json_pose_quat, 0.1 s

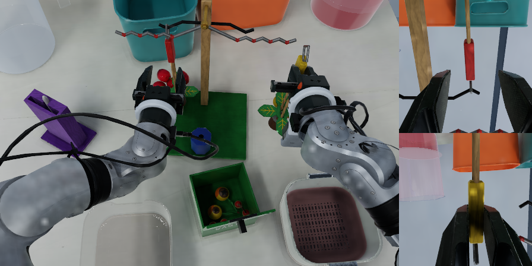R 407 -220 231, 92 -11 -37, 13 99 3, 12. L 453 -5 190, 97 -17 -18, 17 99 1, 45. Camera 80 -32 682, 45 -4 -89, -9 -100 0
{"right": {"position": [0.407, -0.220, 0.231], "rotation": [0.560, 0.063, 0.825, -0.025], "gripper": 0.012}, "left": {"position": [0.453, -0.005, 0.190], "rotation": [0.637, 0.069, 0.766, -0.050], "gripper": 0.045}}

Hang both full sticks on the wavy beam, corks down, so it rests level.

{"right": {"position": [0.419, -0.228, 0.233], "rotation": [0.568, 0.067, 0.819, -0.042], "gripper": 0.000}}
